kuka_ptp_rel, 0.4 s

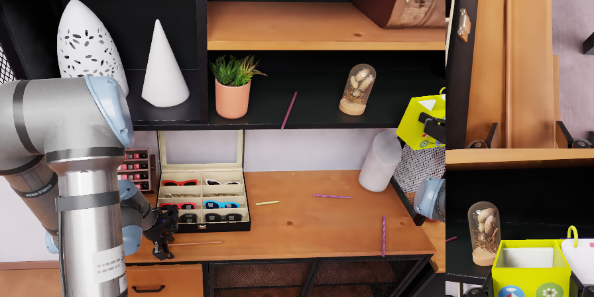R joints -119 -90 -135 30 129 -9, 458 -513 553, 96 19 -19, 19 -98 0, 70. L joints -83 -135 -127 -10 70 95, 473 132 17, 2 -34 -94, -100 -4 0, 62. Camera -111 2 947, 76 -4 -65, -4 -100 2

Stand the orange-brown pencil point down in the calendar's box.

R: PTP_REL {A1 18.12, A2 -7.56, A3 -11.51, A4 16.74, A5 -25.89, A6 6.50}
R: GRIP(29.5)
L: PTP_REL {A1 0.07, A2 -0.12, A3 0.06, A4 -0.11, A5 -0.30, A6 0.02}
L: GRIP(10.2)
